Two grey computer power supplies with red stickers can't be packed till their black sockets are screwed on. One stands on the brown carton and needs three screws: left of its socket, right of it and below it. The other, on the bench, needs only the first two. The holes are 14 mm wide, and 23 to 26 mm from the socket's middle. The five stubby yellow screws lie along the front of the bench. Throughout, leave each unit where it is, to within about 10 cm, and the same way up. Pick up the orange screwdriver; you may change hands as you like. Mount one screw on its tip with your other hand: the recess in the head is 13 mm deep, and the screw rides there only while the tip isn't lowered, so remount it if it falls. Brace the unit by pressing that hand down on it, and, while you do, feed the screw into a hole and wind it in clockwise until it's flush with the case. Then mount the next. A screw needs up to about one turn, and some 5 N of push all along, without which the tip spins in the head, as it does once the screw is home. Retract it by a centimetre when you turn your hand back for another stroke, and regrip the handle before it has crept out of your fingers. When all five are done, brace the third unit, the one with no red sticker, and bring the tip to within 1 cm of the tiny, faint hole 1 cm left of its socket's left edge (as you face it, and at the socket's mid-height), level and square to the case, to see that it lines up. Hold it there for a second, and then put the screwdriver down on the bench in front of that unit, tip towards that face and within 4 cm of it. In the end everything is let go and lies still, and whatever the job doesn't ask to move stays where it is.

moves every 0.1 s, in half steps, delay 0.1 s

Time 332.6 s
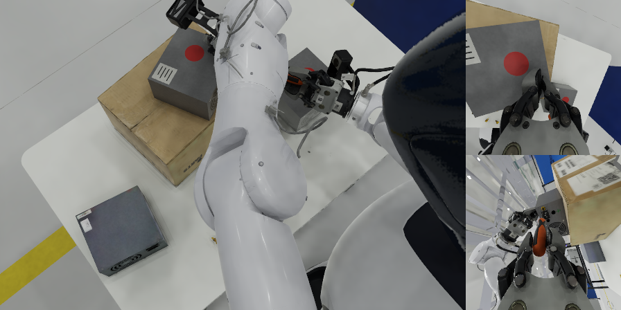C569 R529709378410498544487597477024e635703288 L491704396472584546558477578000e506630290

R501504498587500458490 L513524487494500495500
R501504498587500458490 L513522487494500498500
R500502500587498455490 L513522487
R495502503547498474490 L513522487495502496500
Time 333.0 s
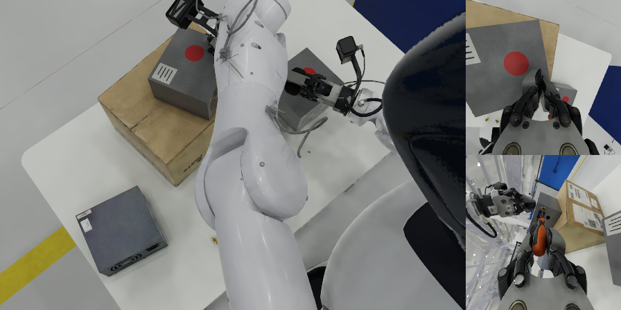C569 R529710377409499542518589542024e641702295 L491704396473585546558477578000e506630290

R491500505512500495490e491504505 L513522487495502496500
R491502505e487506500 L513522487495500496500
R492502506 L513522487495500496500
R491502505 L513522487495500496500
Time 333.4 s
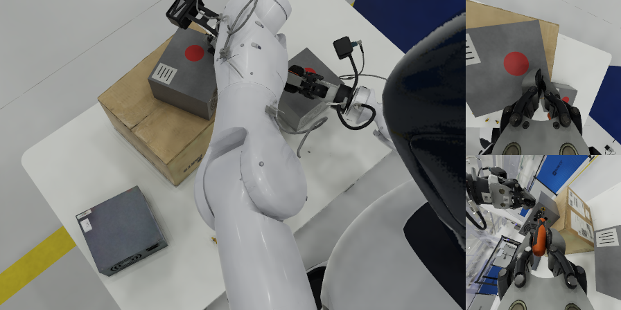C569 R527711377409499542524581554024e641702297 L491704396472584546558477578000e506630290

R493502505471500513490 L513522487494502495500
R496502502445500525490 L513524487494502495500
R499500502428500534490 L513522487495500496500
R499500502414500541490 L513522487495500496500
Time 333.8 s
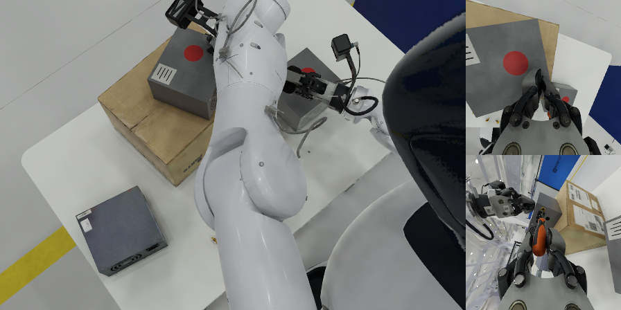C569 R526710378409499542512595530024e638703295 L491704396473584546558477578000e506630290

R499500502410500542490 L514522486495502496500
R499500502411500541490 L514522486495502496500
R500500500411500541490 L516524487494500495500
R500500500411500541490 L514524486494500495500
